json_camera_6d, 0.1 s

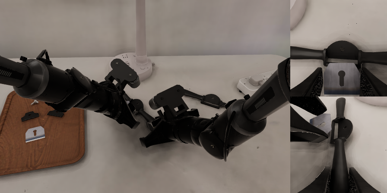R 25 68 633, -51 -1 86, 80 -38 46, 22. L -50 28 652, 38 17 91, 69 61 -40, 44. Camera 468, 0 -77 -64
{"right": {"position": [0.025, 0.068, 0.633], "rotation": [-0.321, -0.925, -0.204, 0.801, -0.380, 0.463], "gripper": 0.022}, "left": {"position": [-0.050, 0.028, 0.652], "rotation": [0.623, -0.774, -0.112, 0.685, 0.609, -0.399], "gripper": 0.044}}

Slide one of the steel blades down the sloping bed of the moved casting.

{"right": {"position": [0.025, 0.068, 0.632], "rotation": [-0.319, -0.925, -0.205, 0.801, -0.379, 0.463], "gripper": 0.018}, "left": {"position": [-0.050, 0.021, 0.650], "rotation": [0.617, -0.777, -0.127, 0.690, 0.611, -0.388], "gripper": 0.040}}
